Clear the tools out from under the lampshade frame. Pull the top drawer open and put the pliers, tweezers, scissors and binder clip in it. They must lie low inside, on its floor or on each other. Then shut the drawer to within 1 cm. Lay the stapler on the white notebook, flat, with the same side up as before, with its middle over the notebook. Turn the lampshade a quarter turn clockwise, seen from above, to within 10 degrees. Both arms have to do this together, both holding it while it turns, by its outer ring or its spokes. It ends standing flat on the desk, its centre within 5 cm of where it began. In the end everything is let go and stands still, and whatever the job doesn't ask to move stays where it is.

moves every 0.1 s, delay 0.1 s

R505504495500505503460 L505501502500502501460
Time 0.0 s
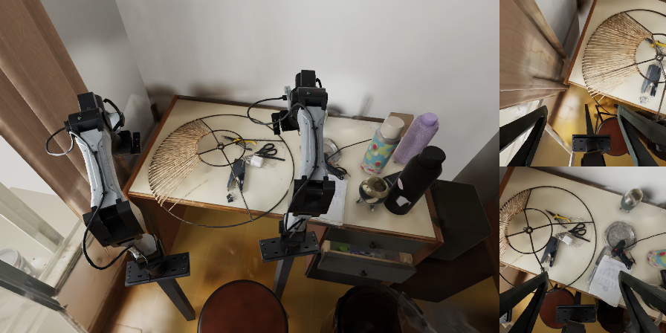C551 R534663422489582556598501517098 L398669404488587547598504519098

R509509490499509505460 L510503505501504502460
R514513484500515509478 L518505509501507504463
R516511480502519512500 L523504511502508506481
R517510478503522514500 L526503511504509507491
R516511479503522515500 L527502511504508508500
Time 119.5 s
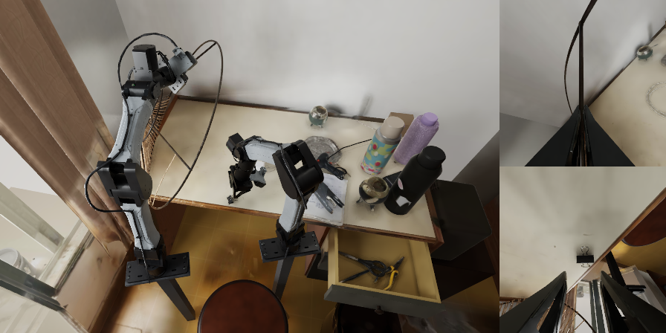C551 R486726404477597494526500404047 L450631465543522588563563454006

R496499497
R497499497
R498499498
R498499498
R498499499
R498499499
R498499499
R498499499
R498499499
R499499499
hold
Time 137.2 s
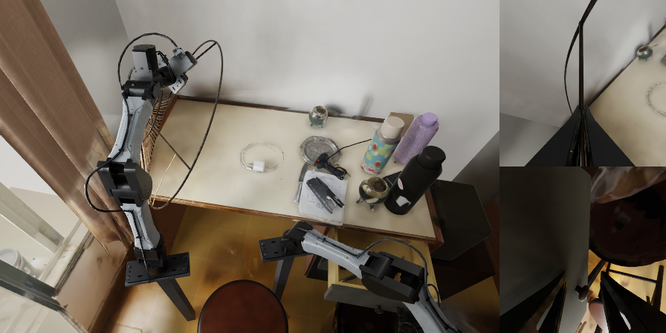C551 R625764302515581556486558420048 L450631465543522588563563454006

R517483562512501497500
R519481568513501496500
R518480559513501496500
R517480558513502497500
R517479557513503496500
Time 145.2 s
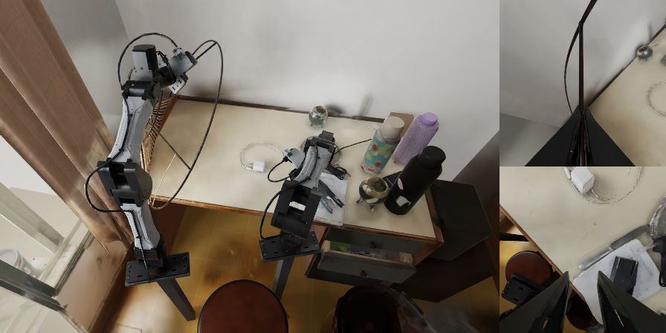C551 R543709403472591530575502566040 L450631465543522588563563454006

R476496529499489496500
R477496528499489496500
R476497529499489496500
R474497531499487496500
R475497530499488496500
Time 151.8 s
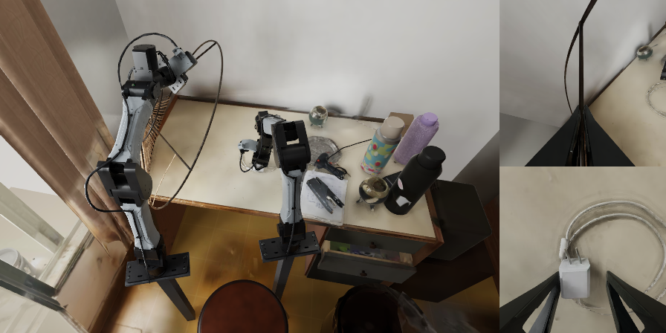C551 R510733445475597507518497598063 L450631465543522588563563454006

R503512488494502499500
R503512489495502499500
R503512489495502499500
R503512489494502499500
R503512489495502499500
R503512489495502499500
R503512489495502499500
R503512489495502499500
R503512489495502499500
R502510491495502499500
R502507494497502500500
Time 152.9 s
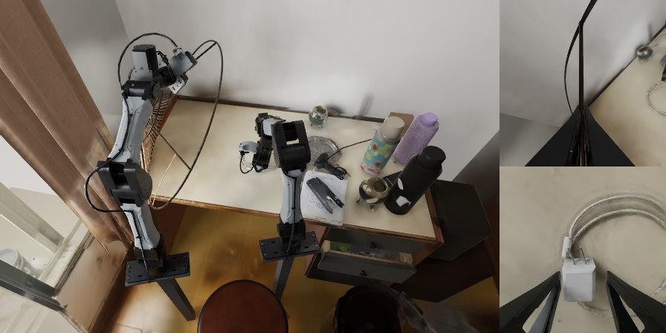C551 R511735443476597505519499598063 L450631465543522588563563454006

R501503496
R501502497
hold
hold
R500500499499500500495
R500500499499500500495
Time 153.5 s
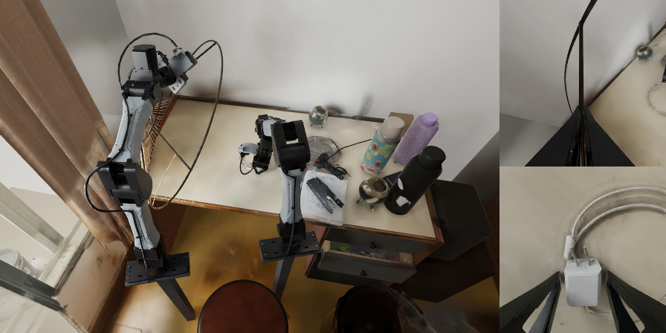C551 R511736442476597504519501598062 L450631465543522588563563454006

R500500499499500500492
R500500499499500500492
R500500499499500500492
R500500500500500500492
R500499501500500500492
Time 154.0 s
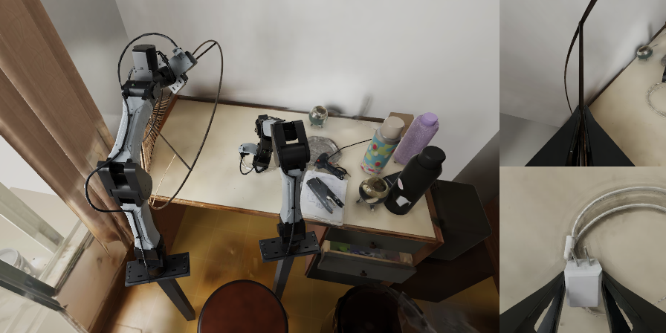C551 R511737442476597503519501598049 L450631465543522588563563454006

R500499500500500500492
R500499500500500500492
R500499501500500500492
R500499500500500500492
R500499501500500500492
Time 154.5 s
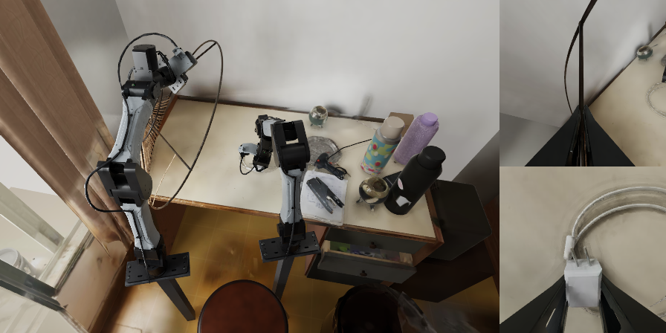C551 R511737442476597503519501598037 L450631465543522588563563454006

R500499501500500500495
R500499501500500500495
R500499501501500500506
hold
hold
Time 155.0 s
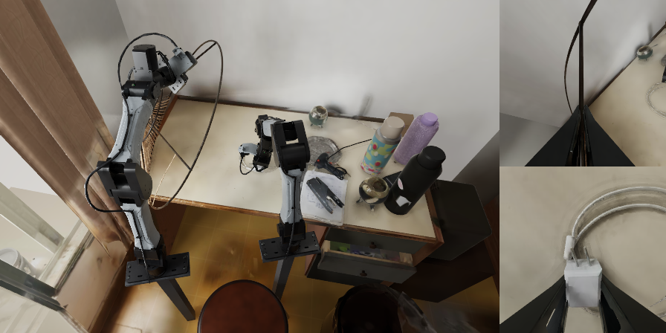C551 R511737442476597503519501598037 L450631465543522588563563454006

hold
R499497506500506500500
R497496510500510500500
R496495515500512500500
R496495514501509500500
R497496513501508500500
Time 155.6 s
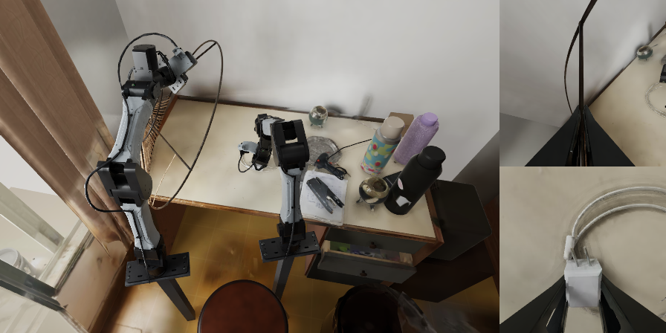C551 R510736444476597504527502596037 L450631465543522588563563454006

R497497513502508500500
R497498515502509500500
R497498514501509499500
R497499514501509499500
R498500512502507499500
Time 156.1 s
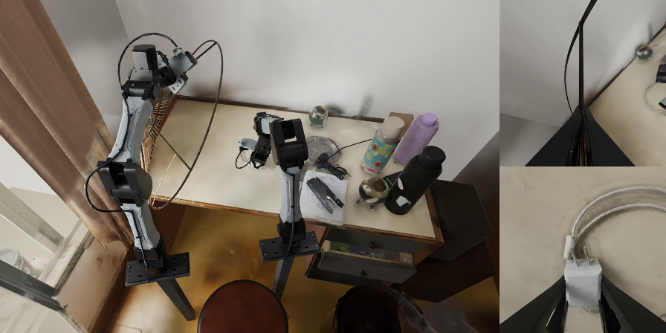C551 R509736446476597506537503593037 L450631465543522588563563454006

R499500509502504499500
R500500508502502499500
R500500508
R500500507
R500500507
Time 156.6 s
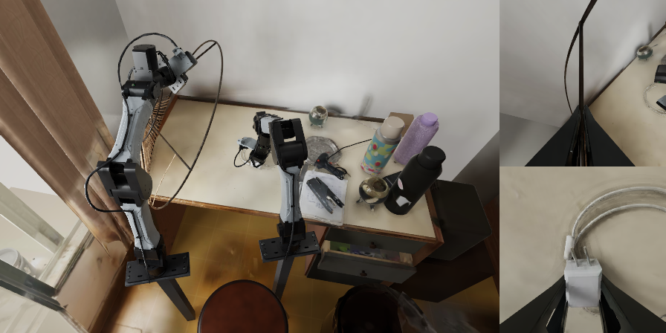C551 R509736447476597507541504591037 L450631465543522588563563454006

R500500507
R500500507
R500500507
R500500507
R501500505
R501500503
R501499502
R501500502
hold
hold
R501499502
R501499502
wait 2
R501499501500500499519
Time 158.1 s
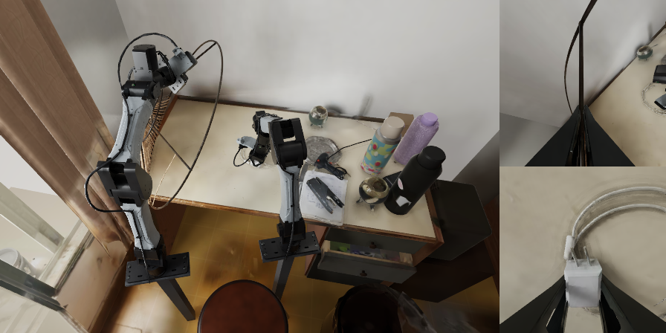C551 R509737449477597508541502591037 L450631465543522588563563454006

R501499501500500499519
R501500500500500499511
hold
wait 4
R500486499
R500472499
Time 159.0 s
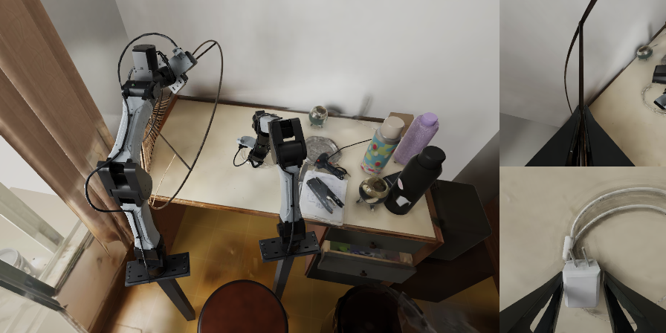C551 R509736449478597508541502591055 L450631465543522588563563454006

R505459501
R510451504504500501500
R514449505506499501500
R525455507509498501500
R538465506510497500500
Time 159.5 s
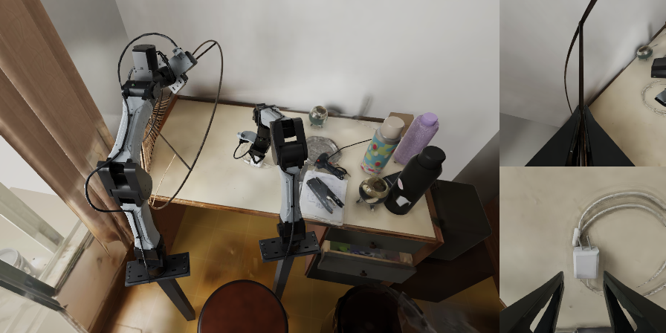C551 R511726448479598504541505591055 L450631465543522588563563454006

R546473502508496499500
R548478497507494499500 L505503501500500501495
R547482493506492498500 L511506502500500503495
R546483491506492498500 L515509503499500504495
R545483491506492498500 L521513504499500506495
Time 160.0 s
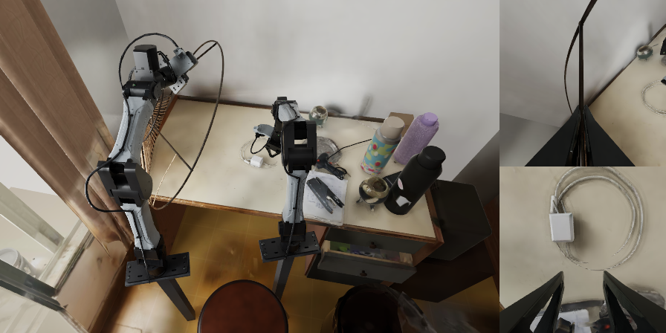C551 R528720450480597512540497591055 L451631465543522588562563454006

R545482490506492497500 L525517506499500508495
R545482490506491497500 L526521508499500509495
R545481489505491497500 L529525509498500510495
R545481489505491497500 L531528510498500511495
R544479492507491497500 L533531510498500512495
